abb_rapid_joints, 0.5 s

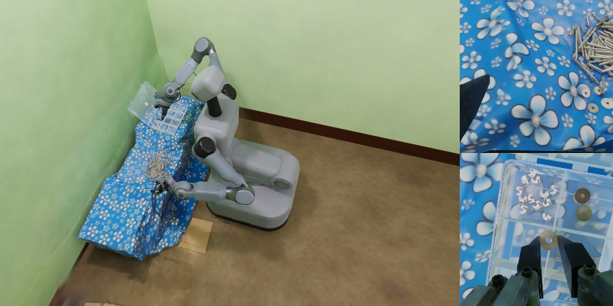R joints -115 -47 65 114 144 -25 32, 478 -186 128, 32 10 -94, 27 -96 -1, 17. L joints 121 -71 -73 -136 -25 29 32, 303 335 119, 79 -21 -57, -28 -96 -3, 101. Camera -427 1140 1839, 17 -56 -81, -96 -29 0
T_ROB_R: MoveAbsJ [-115.4,-46.5,64.7,113.8,143.8,-25.0,32.4], vmax, fine, tool0;
T_ROB_R: g_MoveTo 16.7;
T_ROB_L: MoveAbsJ [120.9,-71.4,-72.7,-136.0,-24.9,28.6,32.5], vmax, fine, tool0;
T_ROB_L: g_MoveTo 101.4;

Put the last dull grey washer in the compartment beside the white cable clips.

T_ROB_R: MoveAbsJ [-117.5,-47.2,61.9,107.9,143.4,-23.4,30.3], vmax, fine, tool0;
T_ROB_R: g_MoveTo 12.7;
